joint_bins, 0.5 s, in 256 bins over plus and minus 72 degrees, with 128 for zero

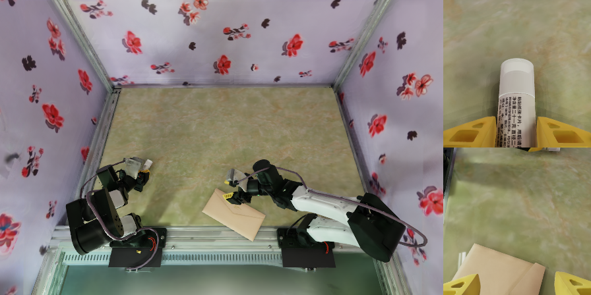R joints 48 66 22 11 -29 -18, 151 -19 102, 13 87 -48, 99 -15 -1, 47. L joints 27 73 8 20 37 34, 262 327 20, 77 -28 -57, -37 -93 -4, 24. Camera -160 -8 937, 50 1 -86, 0 -100 -1

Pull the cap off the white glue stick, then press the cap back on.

128 128 128 129 128 128 130 118 93 132 87 136 124 0
